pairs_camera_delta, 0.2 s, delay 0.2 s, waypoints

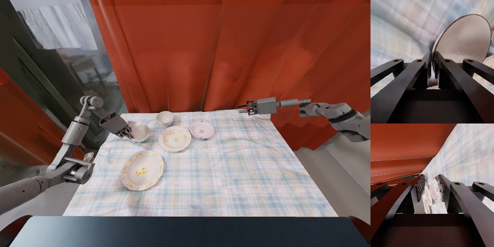R 381 -96 856, -83 7 55, 41 75 52, 26. L -356 86 815, 28 58 77, 82 -55 12, 5. Base. Camera 696, -1 -71 -71

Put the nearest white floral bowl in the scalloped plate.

R: position x=+0 y=+0 z=+1 rotation rx=+0.0 ry=+0.4 rz=+0.1 grip=+3 | L: position x=+0 y=-49 z=-38 rotation rx=+0.5 ry=+0.1 rz=+0.0 grip=-5 | base forward=+0 left=+0 turn_left=+0.0
